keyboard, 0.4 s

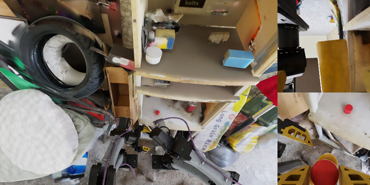R 96 808 242, -19 79 58, 96 2 29, 30. L 45 876 225, 92 40 -5, 6 -1 100, 92. Camera 1482, -1 84 54, 100 1 0

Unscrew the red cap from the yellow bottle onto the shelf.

R> a40 r5 s12 i4 q6 j2 x30
